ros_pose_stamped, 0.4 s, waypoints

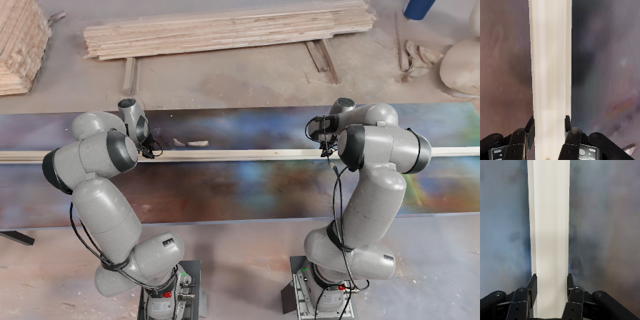R 561 -421 56, -1 1 -100, -100 2 1, 39. L 580 428 67, -2 -1 -100, 100 -2 -2, 38. Camera -175 22 1178, 53 -2 -85, -4 -100 0
right_pose: {position: {x: 0.5613, y: -0.4214, z: 0.0562}, orientation: {x: 0.700, y: -0.714, z: -0.007, w: 0.000}}
right_gripper: {position: 0.0388}
left_pose: {position: {x: 0.5796, y: 0.4277, z: 0.0671}, orientation: {x: -0.715, y: -0.699, z: 0.008, w: 0.004}}
left_gripper: {position: 0.0384}

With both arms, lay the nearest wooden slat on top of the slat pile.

right_pose: {position: {x: 0.5730, y: -0.4227, z: 0.0432}, orientation: {x: 0.698, y: -0.716, z: 0.001, w: 0.002}}
right_gripper: {position: 0.0000}
left_pose: {position: {x: 0.5865, y: 0.4259, z: 0.0485}, orientation: {x: -0.717, y: -0.697, z: 0.001, w: 0.000}}
left_gripper: {position: 0.0000}
